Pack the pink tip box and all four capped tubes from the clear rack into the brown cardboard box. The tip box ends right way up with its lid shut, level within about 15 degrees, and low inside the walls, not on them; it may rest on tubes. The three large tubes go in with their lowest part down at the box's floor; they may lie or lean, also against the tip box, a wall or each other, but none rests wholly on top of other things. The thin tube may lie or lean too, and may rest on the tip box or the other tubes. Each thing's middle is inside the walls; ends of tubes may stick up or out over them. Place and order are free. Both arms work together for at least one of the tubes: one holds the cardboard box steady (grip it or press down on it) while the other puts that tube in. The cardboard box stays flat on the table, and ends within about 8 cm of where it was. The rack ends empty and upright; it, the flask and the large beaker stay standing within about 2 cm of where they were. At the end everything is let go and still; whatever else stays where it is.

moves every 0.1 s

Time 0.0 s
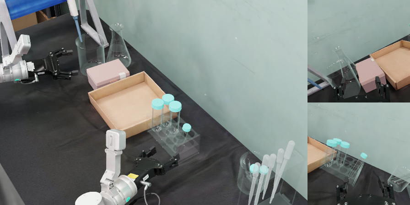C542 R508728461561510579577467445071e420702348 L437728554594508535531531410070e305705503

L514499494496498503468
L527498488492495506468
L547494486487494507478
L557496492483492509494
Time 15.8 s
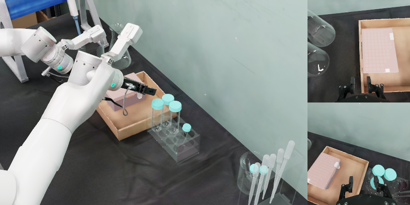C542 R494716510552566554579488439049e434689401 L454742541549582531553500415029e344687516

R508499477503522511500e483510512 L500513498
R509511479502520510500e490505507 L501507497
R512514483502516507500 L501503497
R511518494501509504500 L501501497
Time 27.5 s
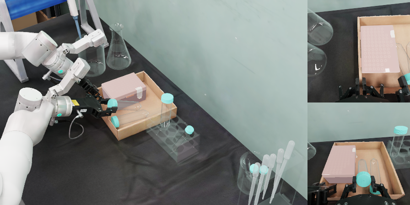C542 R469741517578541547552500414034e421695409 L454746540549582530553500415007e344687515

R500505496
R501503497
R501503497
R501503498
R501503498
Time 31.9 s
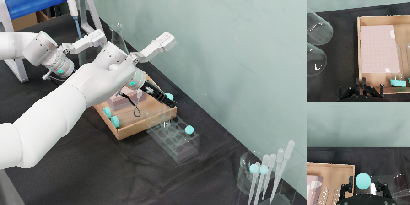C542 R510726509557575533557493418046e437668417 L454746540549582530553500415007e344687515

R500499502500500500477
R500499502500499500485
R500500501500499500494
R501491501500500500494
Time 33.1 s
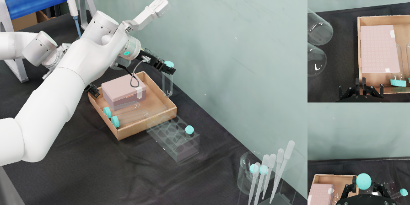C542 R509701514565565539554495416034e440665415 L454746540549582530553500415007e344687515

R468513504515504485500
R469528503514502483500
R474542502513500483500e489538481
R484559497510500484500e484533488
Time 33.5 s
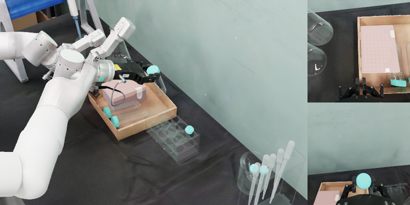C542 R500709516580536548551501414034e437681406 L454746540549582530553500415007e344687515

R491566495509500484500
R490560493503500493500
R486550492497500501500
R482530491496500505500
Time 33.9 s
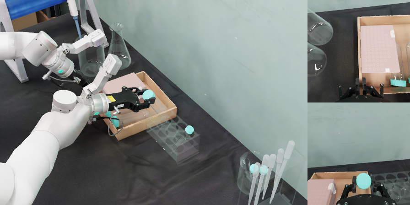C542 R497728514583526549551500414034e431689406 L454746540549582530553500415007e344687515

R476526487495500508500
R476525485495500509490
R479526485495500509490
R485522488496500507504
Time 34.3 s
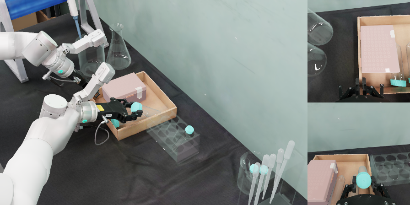C542 R487737510579538547551500414034e430693401 L454746540549582530553500415007e344687515

R490517492497500505500
R495510495498500503500
R498505497
R500503497
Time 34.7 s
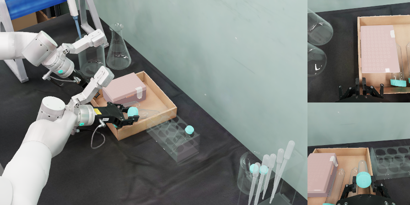C542 R485740508578542547552500414034e430694400 L454746540549582530553500415007e344687515

R501502498
R501502498
R501502498
R501502498
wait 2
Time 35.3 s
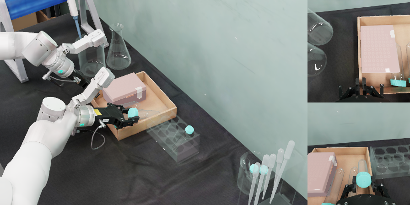C542 R485741508578542547552500414034e430694400 L454746540549582530553500415007e344687515

hold
hold
R500500500500500500514
R500500500500500500513
R500499501500500500509
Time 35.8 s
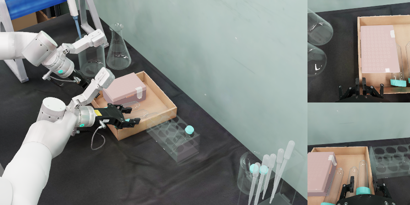C542 R485741508578542547551500414044e430694400 L454746540549582530553500415007e344687515

hold
hold
hold
hold
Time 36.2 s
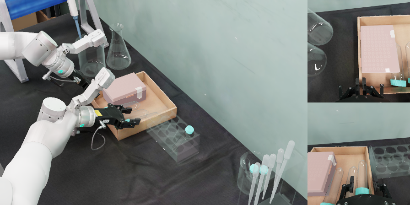C542 R485741507578542546551500414045e430694399 L454746540549582530553500415007e344687515

R499487499
R498476498
R507462491500500503500
R514456484499499506500
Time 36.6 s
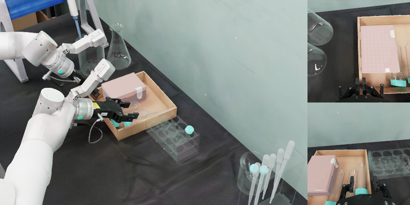C542 R485732505575547546552501415045e434691396 L454746540549582530553500415007e344687515

R531455475499498511500
R541461468498497517500
R551465461497498518500
R552468460497498518500
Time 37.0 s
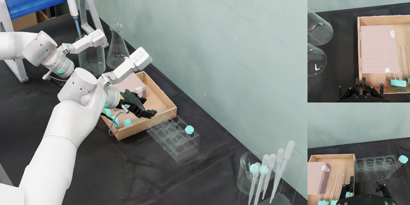C542 R496721495561564547555509417045e444684386 L454746540549582530553500415007e344687515

R554482459497498519500e517476485
R556493458496498519500e515474493
R549506464496499517500
R545508471497500513500
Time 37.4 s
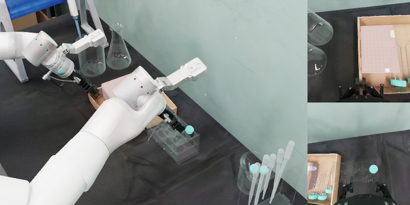C542 R517719479536581546555521419045e450673384 L454746540549582530553500415007e344687515

R530513487498501507500
R516517501
R504517510
R503515507
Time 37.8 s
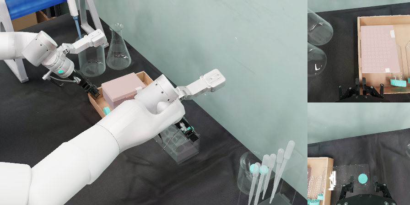C542 R523725478533583544553522418045e451669389 L454746540549582530553500415007e344687515

R502508504
R500503501
hold
hold
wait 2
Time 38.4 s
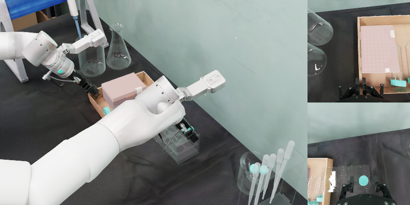C542 R524727479533583544553522418045e451669391 L454746540549582530553500415007e344687515

R501500500500500500470
R502499501500500500470
R502498501500500500479
R500499502500499499494
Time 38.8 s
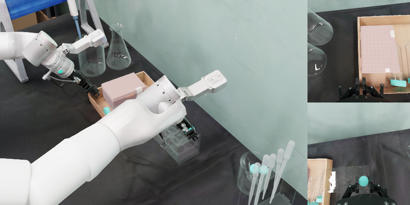C542 R524726479533583544553522418021e451668391 L454746540549582530553500415007e344687515

R503491501500499500494
R506483500500500500494
R514466499501500500504
R517456500
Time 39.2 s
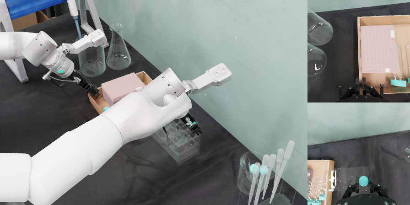C542 R527719478532584544554523419021e452664393 L454746540549582530553500415007e344687515

R520452499
R517456500
R501474513500501495500
R486489525501502491500
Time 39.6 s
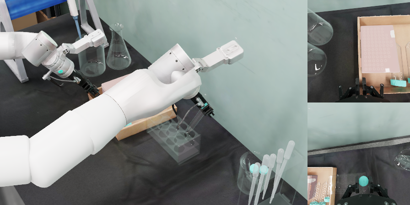C542 R533705478536583543553520417021e452656396 L454746540549582530553500415007e344687515

R465501542503501488500e496528492
R460506545502502485500e492529500
R455508550501500484500
R453507553502500485500
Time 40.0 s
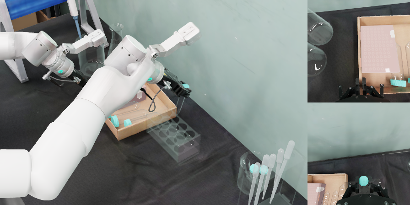C542 R519704498557569544552510416021e449667398 L454746540549582530553500415007e344687515

R453507553501501485500
R453506553501501484500
R457517547504501483500
R463530538506500482500
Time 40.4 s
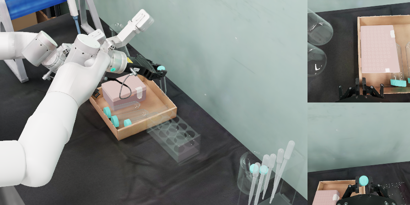C542 R504707517575549545551502414021e440674409 L454746540549582530553500415007e344687515

R475552519507500483500
R483563508509499483500
R486560496503500492500
R484549492498500501500
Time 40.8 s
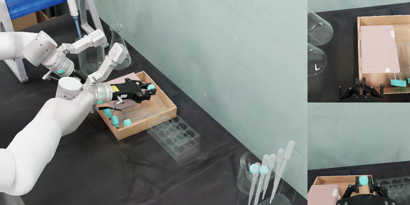C542 R498726519582531548551500414021e431685412 L454746540549582530553500415007e344687515

R480530491497499504500
R475528487496499506500
R476533484495500507500
R481534483495500506500
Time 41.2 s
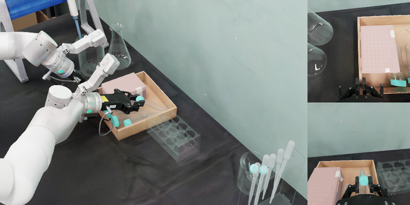C542 R490734516580537548551501414021e430688408 L454746540549582530553500415007e344687515

R487525488497500504500
R491518492498500503500
R496510495
R499505497
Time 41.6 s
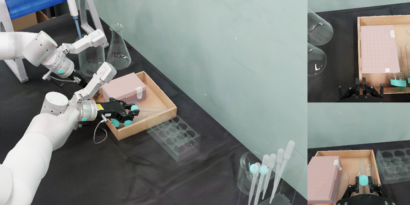C542 R486741513578541547552501414021e429691406 L454746540549582530553500415007e344687515

R500503498
R500503498
R500503498
R500502499
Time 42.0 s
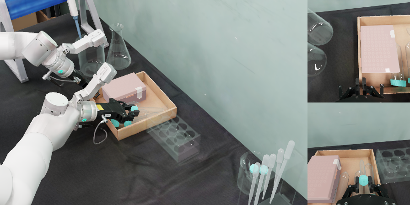C542 R486741513578542547552501414021e429691406 L454746540549582530553500415007e344687515

hold
hold
hold
R500501500500500500525 L500500500500500500522
R500500500500500500525 L500500500500500500522
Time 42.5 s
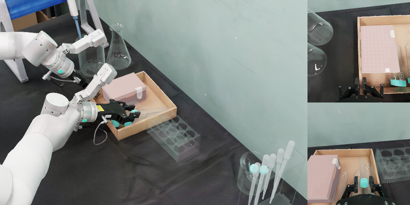C542 R486742513578542547551500414034e429691406 L454746540549582530553500415016e344687515

R499499501500500500518 L500500500500500500518
L500500500500500500505
hold
hold
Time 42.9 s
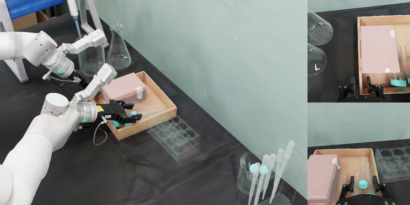C542 R486742513578542546551500414044e429691406 L454746540549582530553500415027e344687515

hold
R499492500 L498493499
R498484499 L496487498
R497475495 L494479498
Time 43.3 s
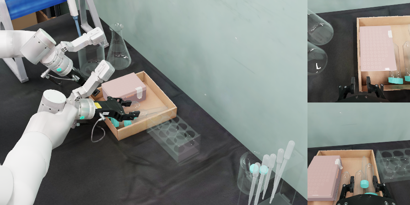C542 R484738513578542547552500414044e430691404 L453742539548582530553501415027e343687516

R495471492 L492475498
R485469481 L483470498
R477469470 L474467499
R477477470 L473472501
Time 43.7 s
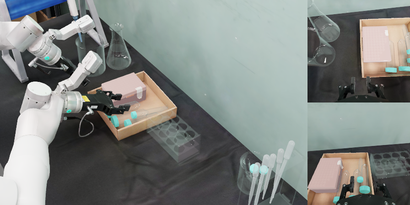C542 R477726505578542546551500414044e435691396 L445731538548582530553500415027e337687518

R481484474 L476478501e476490515
R490493485e498508486 L486489500e485490512
R498499494e496507494 L495495504
R501503497
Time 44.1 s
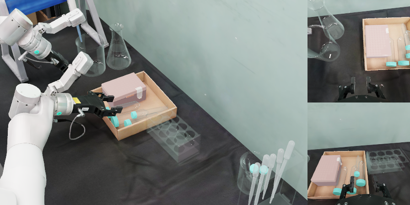C542 R474723500578542547551500414044e435693391 L441727538548582530553500415027e332685522

R500501499
hold
hold
hold
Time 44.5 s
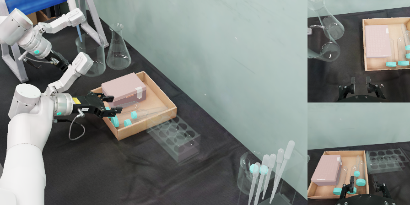C542 R474723500578542547551500414044e435693390 L441727538548582530553500415027e332685522

hold
hold
hold
hold
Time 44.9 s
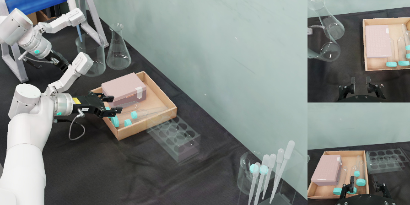C542 R474723500578542547551500414044e435693390 L441727538548582530553500415027e332685522

hold
hold
hold
hold
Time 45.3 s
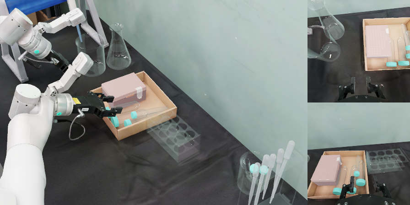C542 R474723500578542547551500414044e435693390 L441727538548582530553500415027e332685522

done
